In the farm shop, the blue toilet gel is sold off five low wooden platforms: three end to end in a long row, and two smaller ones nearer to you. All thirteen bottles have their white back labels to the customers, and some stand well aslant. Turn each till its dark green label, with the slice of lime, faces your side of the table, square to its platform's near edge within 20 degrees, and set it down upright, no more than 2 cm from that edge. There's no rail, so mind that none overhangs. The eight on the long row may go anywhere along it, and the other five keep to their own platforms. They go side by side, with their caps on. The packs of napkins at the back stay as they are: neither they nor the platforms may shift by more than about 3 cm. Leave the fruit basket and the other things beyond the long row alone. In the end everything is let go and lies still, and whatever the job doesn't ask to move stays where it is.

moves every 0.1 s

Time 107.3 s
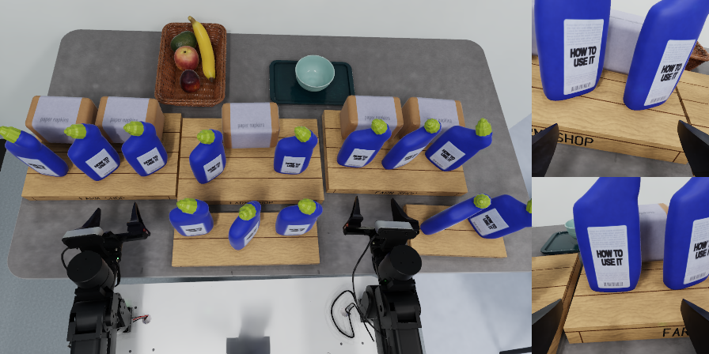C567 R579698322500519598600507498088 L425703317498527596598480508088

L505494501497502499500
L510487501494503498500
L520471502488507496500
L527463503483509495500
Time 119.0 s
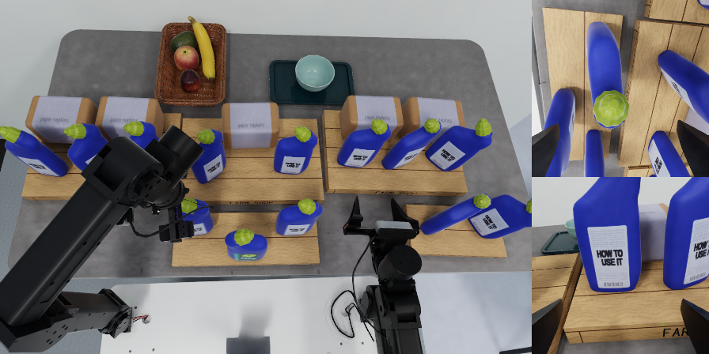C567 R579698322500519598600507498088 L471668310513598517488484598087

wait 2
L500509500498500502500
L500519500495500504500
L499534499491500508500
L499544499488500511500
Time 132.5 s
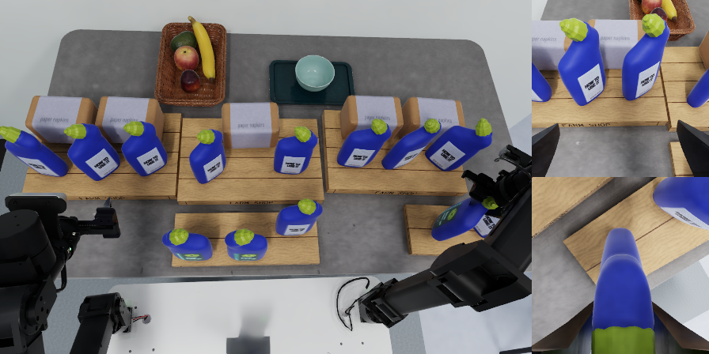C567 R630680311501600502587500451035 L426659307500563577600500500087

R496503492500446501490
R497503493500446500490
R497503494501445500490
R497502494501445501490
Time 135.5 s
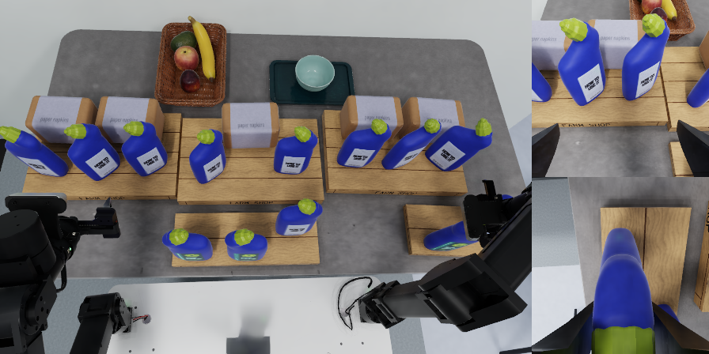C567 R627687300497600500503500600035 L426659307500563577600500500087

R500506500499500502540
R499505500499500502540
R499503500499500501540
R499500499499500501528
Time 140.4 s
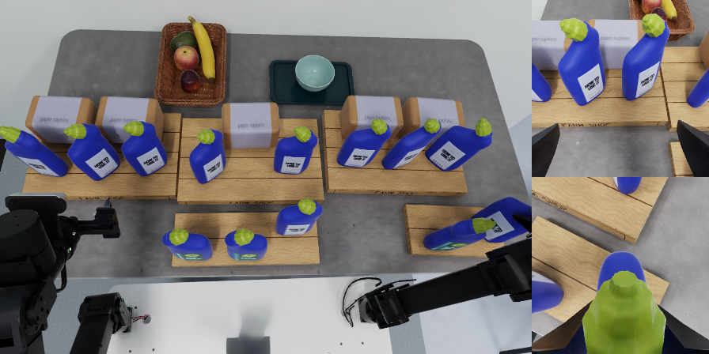C567 R660688311476586545590502544037 L426659307500563577600500500087

R497492505504501501490
R498493505504501501490
R498495505504500500490
R498495504
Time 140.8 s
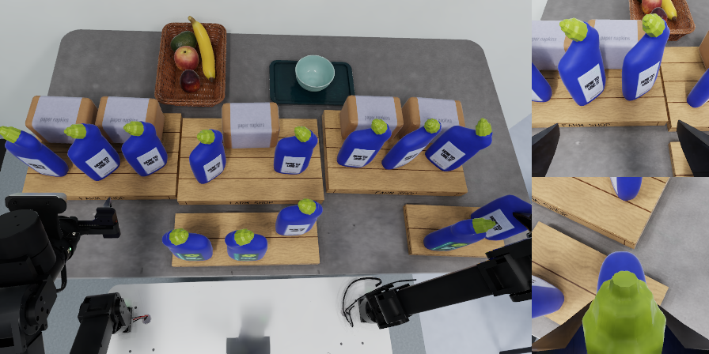C567 R660687312476585547590501544037 L426659307500563577600500500087

R499497502
hold
hold
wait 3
R501497499500509500490
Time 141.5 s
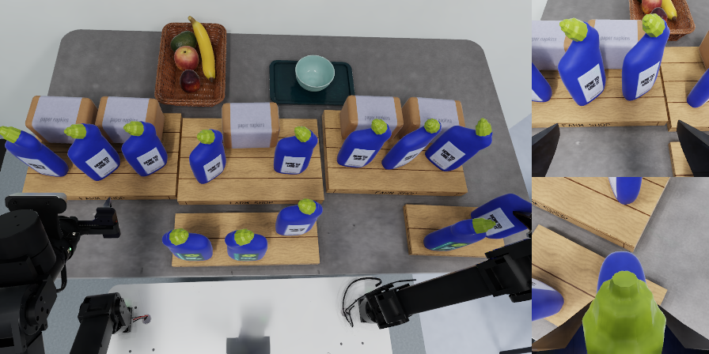C567 R660686312477584548590500543037 L426659307500563577600500500087

R501494497500519500490
R504493494500535500490
R507494492501547500490
R510496491501554499490
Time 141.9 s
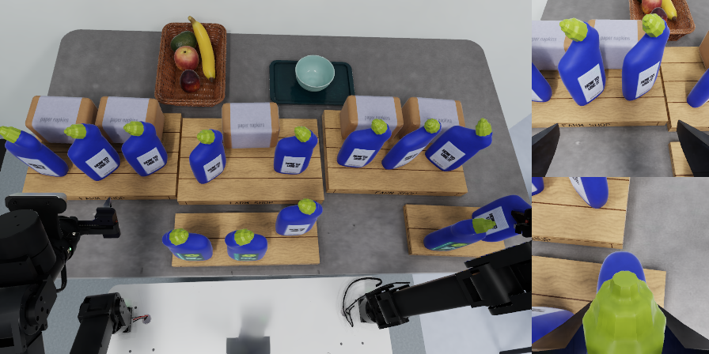C567 R657684310497584554600503502037 L426659307500563577600500500087

R514498489500557498490
R517498488499558497490
R518497487500559497490
R519495486500559496490
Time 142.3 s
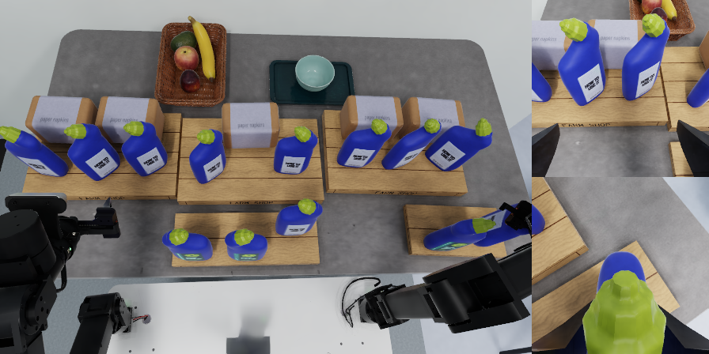C567 R657685307525586546584505446037 L426659307500563577600500500087

R519494485499560495490
R520492484499560494490
R520490482499560493490
R519490482498550492490
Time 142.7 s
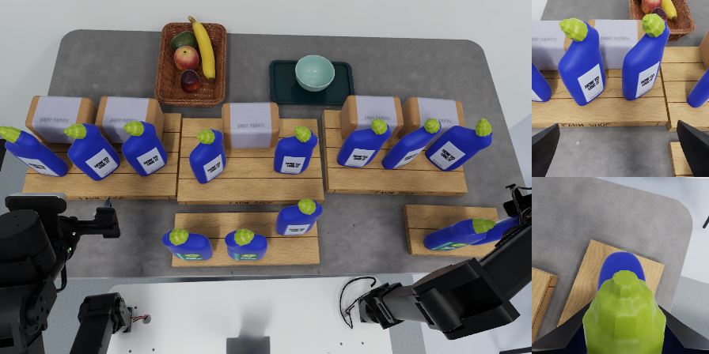C567 R658686303544588516525505403037 L426659307500563577600500500087

R518489483497540492490
R517489486497525491490
R517488489497514490490
R517488490496508490490
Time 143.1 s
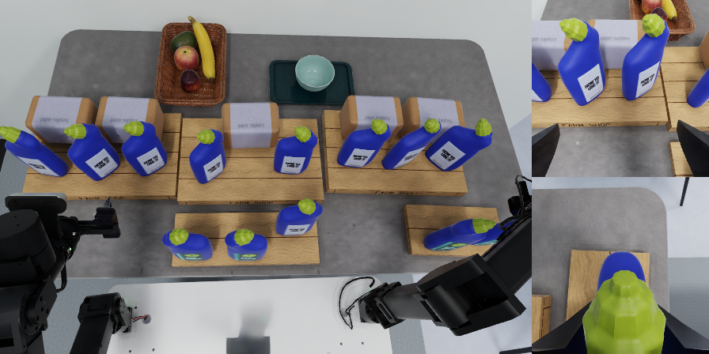C567 R658687301545589506502506400037 L426659307500563577600500500087

R517488491495506490490
R517488491495506490490
R518488491495505490490
R516490492495505491490
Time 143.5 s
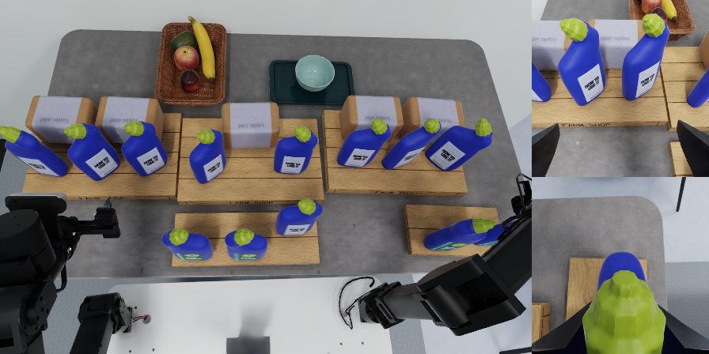C567 R660685301549587504500504400037 L426659307500563577600500500087

R511493493496504493490
R506496494497503496490
R503498496498501498490
R501499497
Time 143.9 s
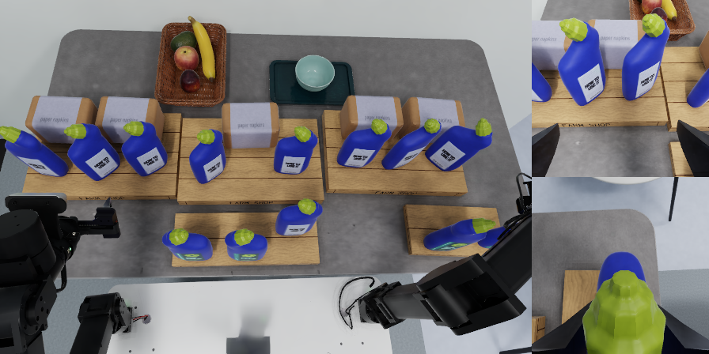C567 R662684300553585501498502400037 L426659307500563577600500500087

R501499498
R501500498
hold
hold
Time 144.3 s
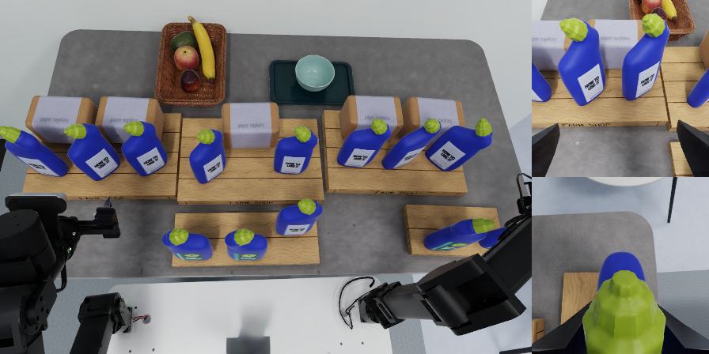C567 R662684300553585500498502400037 L426659307500563577600500500087

hold
hold
R499506501499500499490
R497511502498500497490
R498514503
